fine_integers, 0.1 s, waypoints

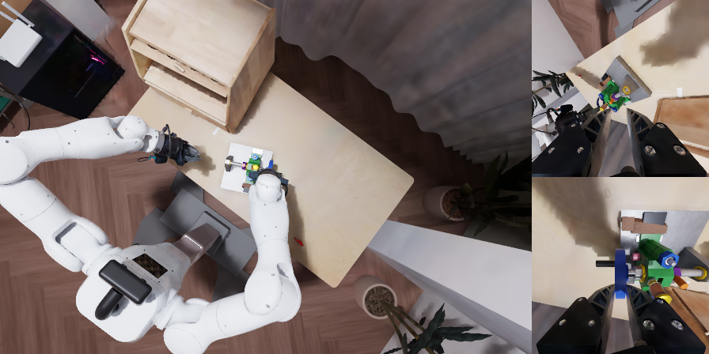R 502 -109 143, 30 13 -95, -38 92 0, 16. L 394 137 215, 24 -63 -74, 41 76 -51, 21. Camera 429 -148 1280, 4 3 -100, 58 -81 0
50229,-10925,14349,-5520,27632,948,1570,39435,13736,21506,4519,25852,-8695,2116

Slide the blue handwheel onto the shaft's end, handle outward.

49923,-10148,14349,-5496,27648,975,0,39415,13739,21500,4499,25861,-8684,2148
